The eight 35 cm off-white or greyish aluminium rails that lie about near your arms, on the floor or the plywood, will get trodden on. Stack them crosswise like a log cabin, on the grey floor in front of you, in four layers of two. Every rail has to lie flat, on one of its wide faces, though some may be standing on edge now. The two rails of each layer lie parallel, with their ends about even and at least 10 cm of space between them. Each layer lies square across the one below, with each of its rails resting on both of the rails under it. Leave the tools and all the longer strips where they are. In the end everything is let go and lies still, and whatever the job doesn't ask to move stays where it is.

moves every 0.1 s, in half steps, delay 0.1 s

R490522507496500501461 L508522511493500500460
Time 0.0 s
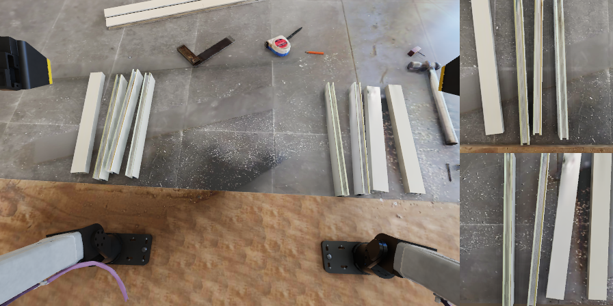C571 R592565301500589547600502497093 L413563306503588547600498498093

R483544513492500499461 L514544522487500500460
R467584525484502499479 L528588544476500501468
R455608537482502499500 L537616562468498501488
R452624549479506499500 L541632574467496503493
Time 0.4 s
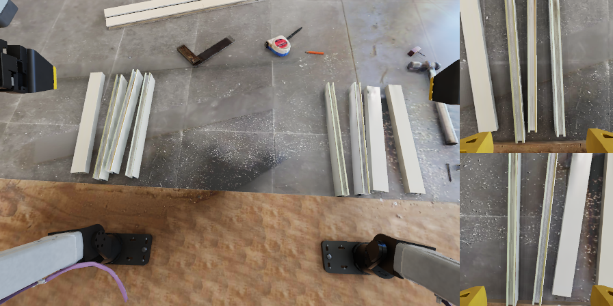C571 R586579302497593536600504500055 L419578311505595532600497495043

R455632557479510496500 L541636580468494504500
R458636557479510496500 L538636577468492504500
R460640553481510495500 L537640572468492504500
R471640545482510496500 L528646557468492504500
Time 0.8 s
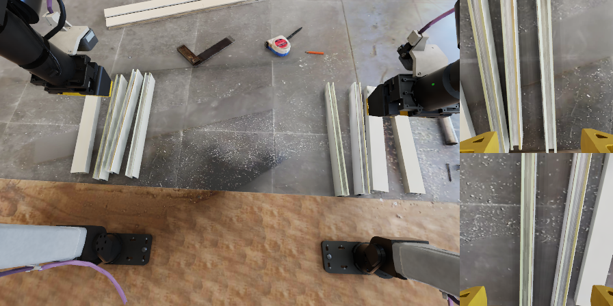C571 R579599308497598521600503499055 L425598321503599514600497496043

R479640536484510495500 L520648540466494505500
R491618527489508496500 L511624522475494504500
R497594520496506495500 L506602508484496502500
R499552516502504496500 L504558502494498502500
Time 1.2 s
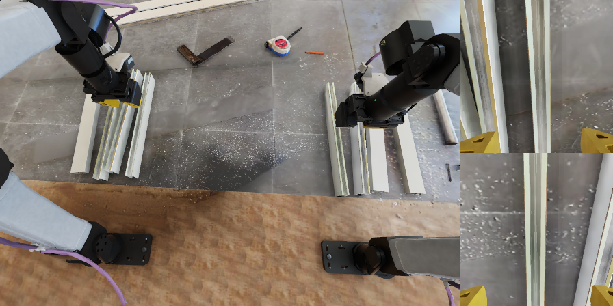C571 R576620311498599511600503495055 L427619326502600499600498498043

R500524513504504495500 L503526500
R500508510 L502510503
R501506502 L502510496
R500508497 L502510493494498502500
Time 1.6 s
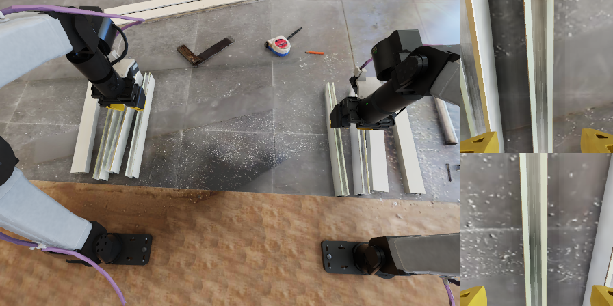C571 R576622313498599514600503494055 L428622327502600501600498498043

R499508496 L501510492494498502500
R501508494 L503510490492498503500
R501508494 L502510489492498503500
R501508494 L502510489492500503500
R501508494 L502510489492500503500
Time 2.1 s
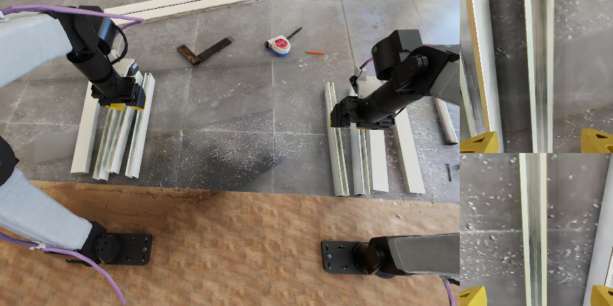C571 R576622313498599514600503494055 L428622327502600501600498499043

R501508494 L502510489492500503500
R501508494 L502510489492500503500
R501506494 L502510489492500503500
R501504494 L502510489492500503500
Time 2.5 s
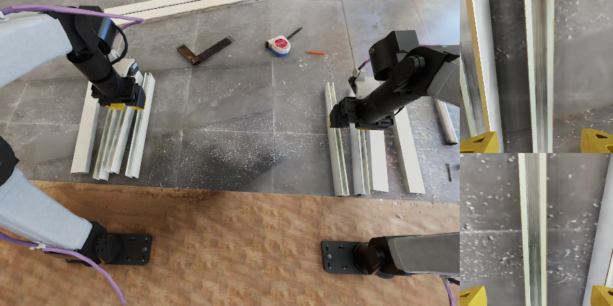C571 R576623313500599513600501494055 L428622327502600501600498499043

R499502496 L502508489494500502500
R499502496 L500506490494498502500
R499502496 L498502491
R499502496 L498502491
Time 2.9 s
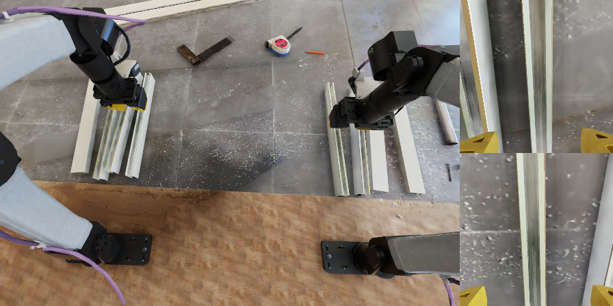C571 R576623313500599513600501494055 L428623327501600500600499499043

R499502496 L498502491
R499502496 L501502492
R499502496 L500500490
R499502496 L501500492
R499502496 L498500491
L498500491
L498500491
L498500491
L498500491
L500500493
L501500494
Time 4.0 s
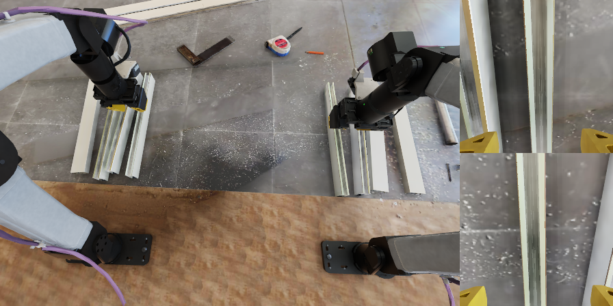C571 R576623313500599513600500494055 L428623326501600499600499499043

hold
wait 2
L502514496
L504528492497500500500
L505542494
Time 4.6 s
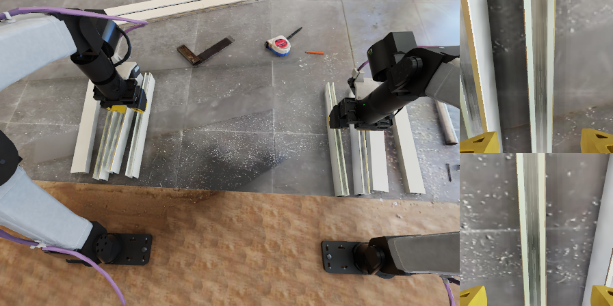C571 R576623313500599513600500494055 L428624325501600496600499499043

L504548502
L504546512
L503542518509500498500
L503538520509500498500
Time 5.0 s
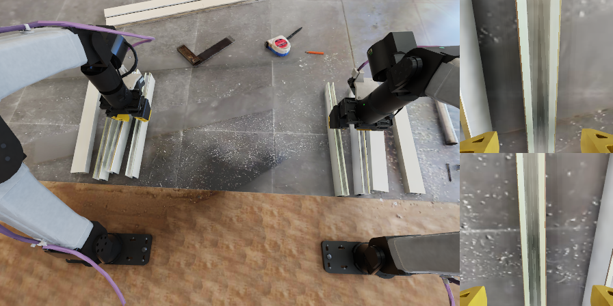C571 R576623313500599513600500494055 L428631323501600493600499499043

L503534520509500498500
L503534518509500498500
L502532516509500498500
L502530516509500498492
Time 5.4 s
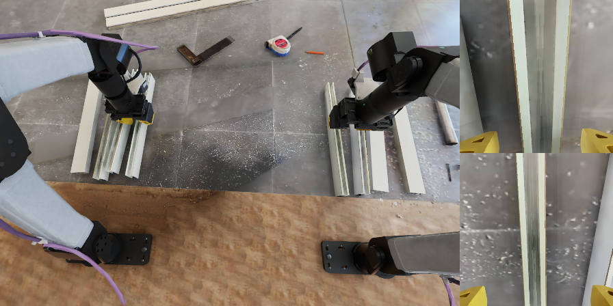C571 R576623313500599513600500494055 L428636323501600493600499499043

L502528516509500498492
L502520516507500500461
L504512515506500498464
L502506516506500498483
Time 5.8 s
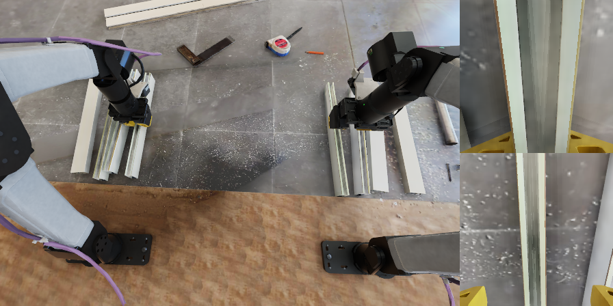C571 R576623313500599513600500494055 L428639323501600493600499499018

L502506516506500498483
L502506516506500498483
L502480516507500500490
L502456516506500498490
L513410513506498495490
L521366511507494492490
L566358500510478477490
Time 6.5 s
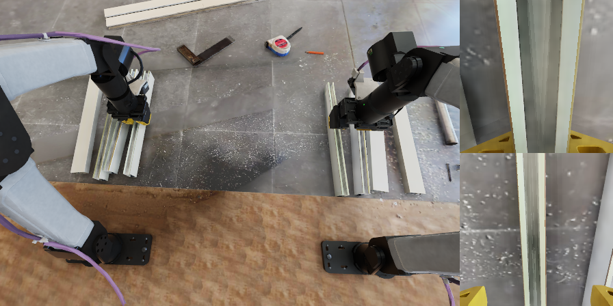C571 R576623313500599513600500494055 L429633325501600492600499500018

L606362484512462460490
L647400468513450445490
L669434467513442437490
L675462469517438434490
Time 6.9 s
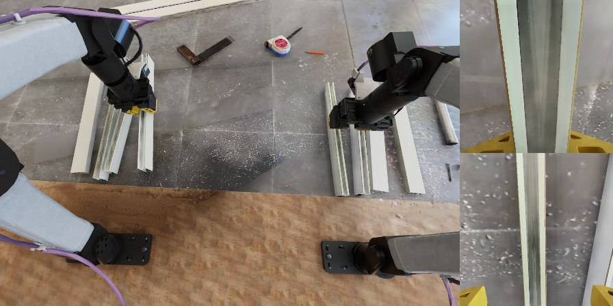C571 R576623313500599513600500494055 L446620320517599499597484518018

L679474484525434433490
L682472505536432432490
L685464522545430430490
L669486537552430430490
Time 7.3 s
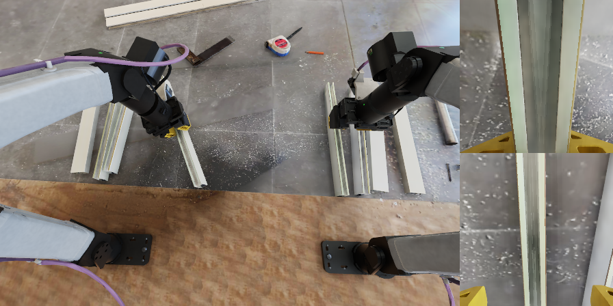C571 R576623313500599513600500494055 L470626308535593510583465542018

L649506547557430429490
L598514563551442441490
L567502577548454451490
L543480586543470464490
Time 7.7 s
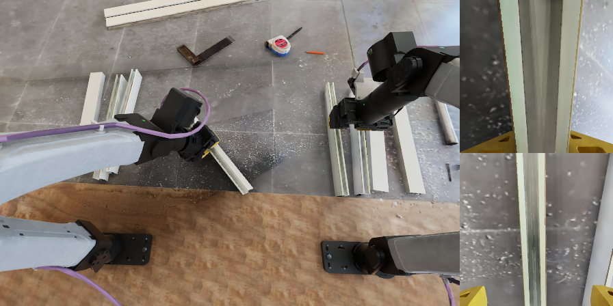C571 R576623313500599513600500494055 L486638305546583531562445555018

L531464570535480473490
L525454549527490479490
L520458540522494483490
L519462531521498484490
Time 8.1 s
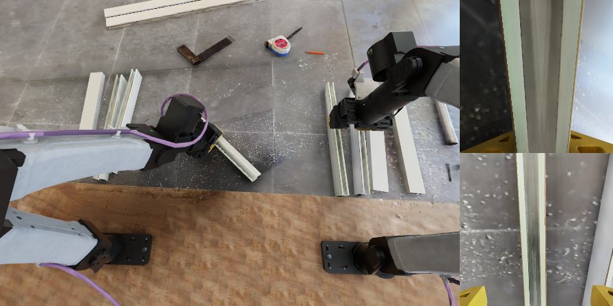C571 R576623313500599513600500494055 L487638311547578541555438556018

L517464529519498485490
L518466527517500487490
L518464527517500487490
L519464528517500487490
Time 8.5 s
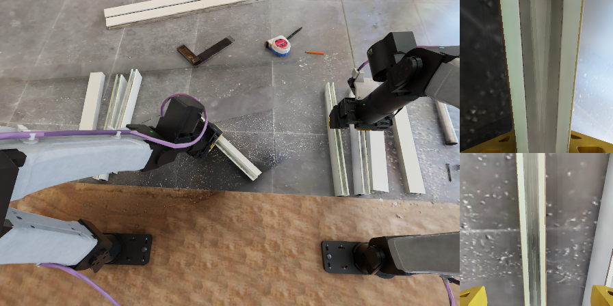C571 R576623313500599513600500494055 L487638311548578541554437556018

L519464528517500487490
L518464527519500488490
L519464528519500488490
L519464528517500487490
L518464527517500487490
L519464528517500487490
L518464527517500487490
L518464527517500487490
L519464528517500487490
L519464528517500487490
L519464528517500487490
L519464528517500487490
L519464528517500487490
L517466525516500488490
L514470522514500489490
L511476517511500492490
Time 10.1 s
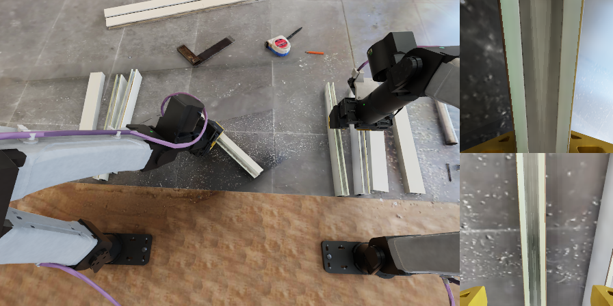C571 R576623313500599513600500494055 L489636313550575544552434554018

L508478514510500493490
L507480512509500496490
L506482511509500496490
L506482511508500494490
R498520501 L511486512510502493490
R498540501501498502500 L514490512512502493490
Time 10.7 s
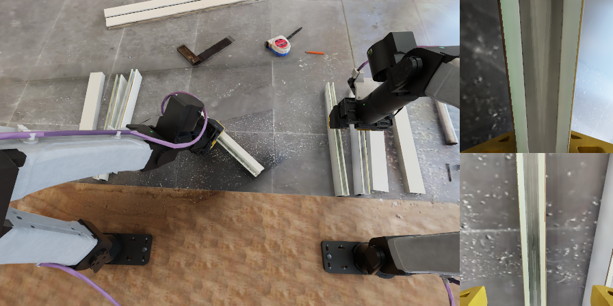C571 R576623312500599512600500494055 L489636313550574545552433553018

R496556501 L517496512514502492490
R495564506 L518502511514502492490
R497552515 L517504509512502493490
R496538518 L513500510510500493490
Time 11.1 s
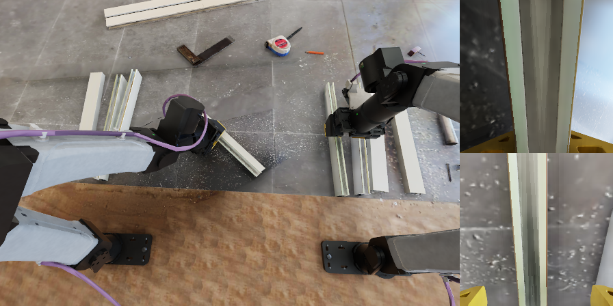C571 R576632310500600509600500494055 L490638313551572546551431551018

R497526520506498501500 L511496512510500493490
R498522517 L510500510508500494490
R497524512 L509504508508500497490
R498524507 L508508507508502497490
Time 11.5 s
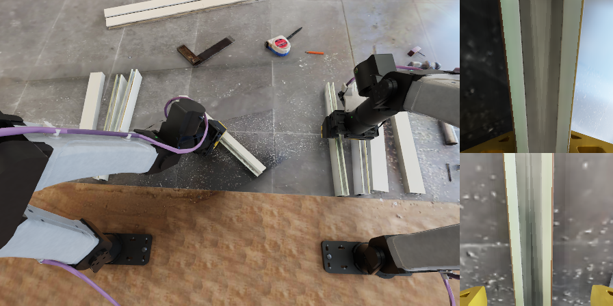C571 R576635311500599511600500494055 L491639314553570548549429550018

R498520507 L504498505506502498490
R498518507 L501486502
R498514507503500500460 L500486500504502502516
R499512506503500500460 L500486500504502502516
